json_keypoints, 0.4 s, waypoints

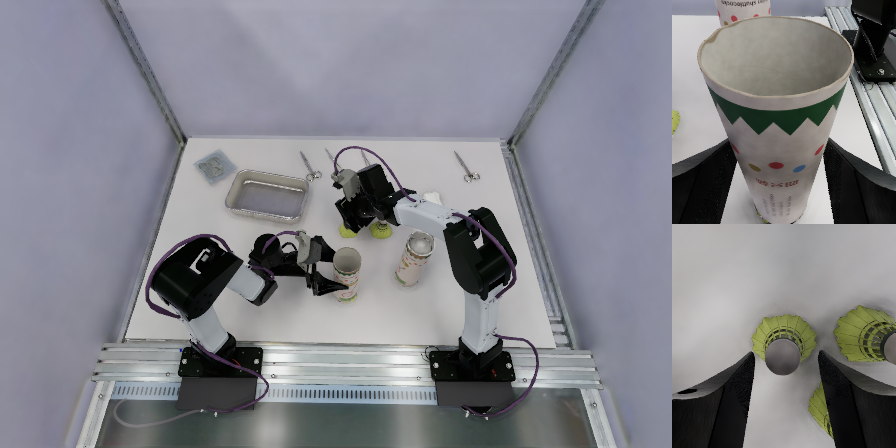R 394 -16 62, 41 53 -74, 77 -63 -2, 51. L 194 6 126, -3 -100 0, -100 3 1, 64. Camera -171 16 963, 52 1 -86, 1 -100 -1
{"right": {"points": [343.9, -79.1, 151.5, 366.2, 6.6, 63.1, 420.9, -38.3, 61.8]}, "left": {"points": [198.4, 126.1, 125.2, 152.2, 7.7, 126.0, 236.4, 4.8, 125.4]}}

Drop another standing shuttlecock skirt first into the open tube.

{"right": {"points": [347.3, -74.9, 151.0, 383.6, 2.3, 64.4, 414.3, -22.4, 64.2]}, "left": {"points": [197.4, 126.4, 123.9, 157.3, 8.0, 123.9, 227.1, 5.0, 122.7]}}
